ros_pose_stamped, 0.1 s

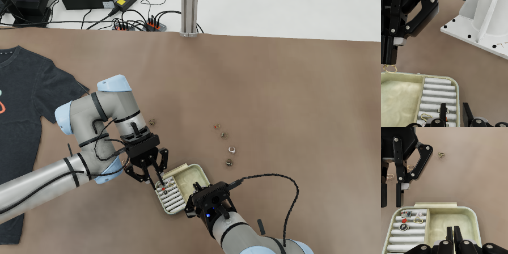R 350 -63 101, 62 34 -71, 49 -87 1, 6. L 362 53 81, -69 -38 -62, -53 84 8, 23. Camera 211 -28 844, 40 -1 -92, 3 -100 3
right_pose: {position: {x: 0.3499, y: -0.0633, z: 0.1009}, orientation: {x: -0.893, y: -0.235, z: -0.372, w: 0.094}}
right_gripper: {position: 0.0056}
left_pose: {position: {x: 0.3619, y: 0.0534, z: 0.0810}, orientation: {x: 0.267, y: -0.859, z: 0.087, w: 0.429}}
left_gripper: {position: 0.0234}

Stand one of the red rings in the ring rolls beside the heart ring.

right_pose: {position: {x: 0.3497, y: -0.0582, z: 0.0998}, orientation: {x: -0.893, y: -0.236, z: -0.372, w: 0.093}}
right_gripper: {position: 0.0004}
left_pose: {position: {x: 0.3712, y: 0.0705, z: 0.0933}, orientation: {x: 0.314, y: -0.849, z: 0.067, w: 0.421}}
left_gripper: {position: 0.0230}
